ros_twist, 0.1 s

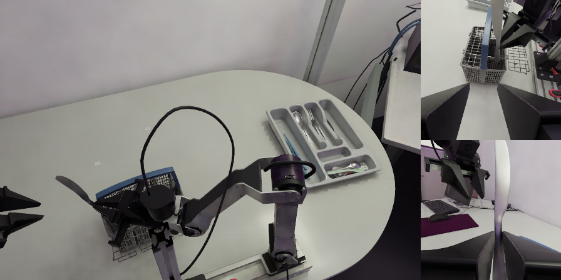R 220 123 216, 55 83 -11, 83 -55 10, 11. L 234 251 248, 14 -71 -69, -98 -20 1, 39. Camera -213 -5 867, 62 -23 -75, -34 -94 0

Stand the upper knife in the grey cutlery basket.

right_twist: {linear: {x: -0.003, y: -0.005, z: -0.075}, angular: {x: -0.10, y: 0.05, z: -0.02}}
right_gripper: {position: 0.000}
left_twist: {linear: {x: 0.000, y: 0.000, z: 0.000}, angular: {x: 0.00, y: 0.00, z: 0.00}}
left_gripper: {position: 0.040}
